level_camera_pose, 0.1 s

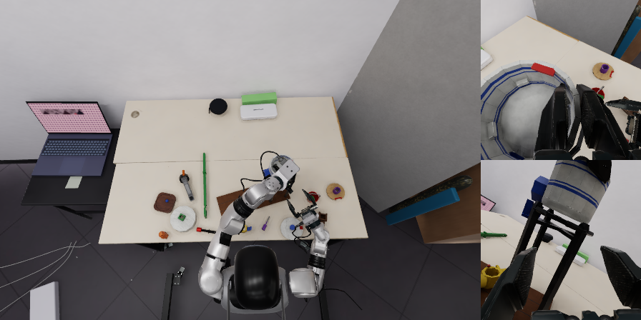R 212 934 290, -55 -29 79, 81 -44 40, 69. L 186 829 352, 64 51 57, 65 5 -76, 12. Camera 1116, -1 90 44, 100 1 0
R553734322445471579581456540069 L546707338564551557565505424012

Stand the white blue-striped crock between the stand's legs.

R553734322445471579581457540070 L547709337565552556564503423000
